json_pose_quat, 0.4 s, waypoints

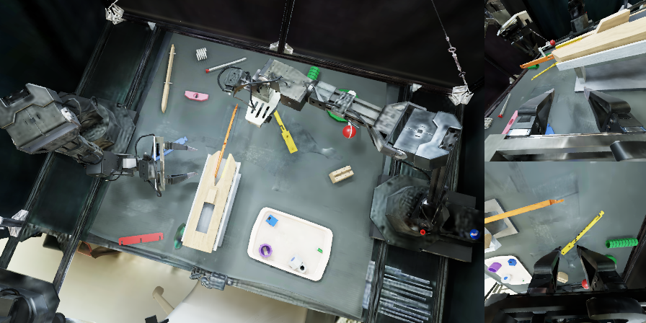R 150 -12 122, 1 -1 -100, 98 -21 2, 30. L -22 155 67, 33 -92 -23, -90 -23 -37, 61. Camera -204 -40 936, 24 7 -97, 26 -97 0
{"right": {"position": [0.150, -0.012, 0.122], "rotation": [0.009, 0.777, 0.629, 0.001], "gripper": 0.030}, "left": {"position": [-0.022, 0.155, 0.067], "rotation": [0.251, 0.543, -0.567, 0.566], "gripper": 0.061}}

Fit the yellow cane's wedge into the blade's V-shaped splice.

{"right": {"position": [0.180, -0.044, 0.080], "rotation": [0.001, 0.916, 0.401, -0.002], "gripper": 0.031}, "left": {"rotation": [0.251, 0.543, -0.568, 0.566]}}
